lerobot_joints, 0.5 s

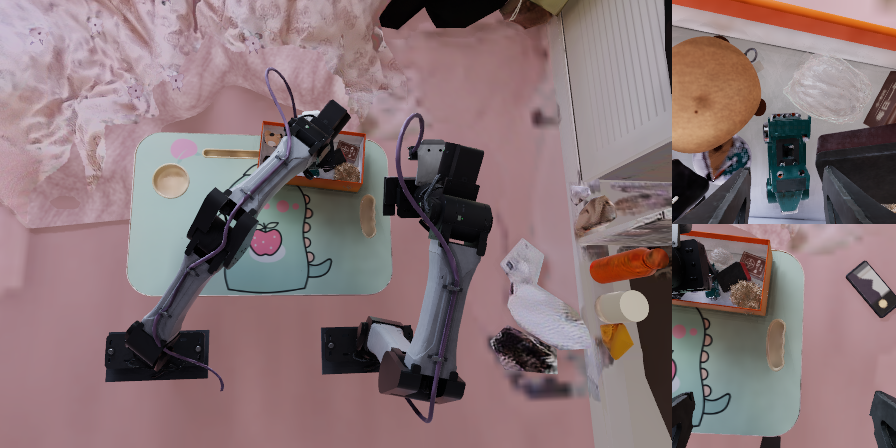R joints -12 75 90 -79 -7 -12, 277 -269 305, 46 3 -89, 3 -100 -2, 90. L joints -39 146 129 -60 -3 -44, 432 -105 48, 22 -10 -97, 8 -99 12, 36. Camera 8 -3 1164, 23 -13 -96, -3 -99 13
{"right_j1.pos": -12.4, "right_j2.pos": 74.8, "right_j3.pos": 90.0, "right_j4.pos": -78.7, "right_j5.pos": -7.0, "right_j6.pos": -12.1, "right_grip.pos": 100, "left_j1.pos": -38.9, "left_j2.pos": 145.6, "left_j3.pos": 128.9, "left_j4.pos": -59.7, "left_j5.pos": -3.4, "left_j6.pos": -43.6, "left_grip.pos": 41}

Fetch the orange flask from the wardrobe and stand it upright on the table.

{"right_j1.pos": -12.4, "right_j2.pos": 74.8, "right_j3.pos": 90.0, "right_j4.pos": -78.7, "right_j5.pos": -7.0, "right_j6.pos": -12.1, "right_grip.pos": 100, "left_j1.pos": -39.0, "left_j2.pos": 144.9, "left_j3.pos": 140.2, "left_j4.pos": -72.0, "left_j5.pos": -3.3, "left_j6.pos": -43.7, "left_grip.pos": 74}
